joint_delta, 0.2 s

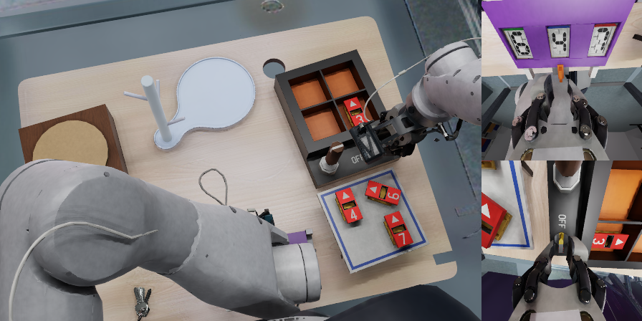R joints 27 -65 -90 -80 -39 -36 -26, 425 -303 57, -6 32 -95, 98 18 0, 21. L joints -23 -101 38 -114 -120 37 13, 194 -24 90, 0 0 -100, -6 -100 0, 26. Camera 128 39 1029, 32 -7 -95, -21 -98 0

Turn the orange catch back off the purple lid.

R500500500500500500500503 L500500500500500500500501
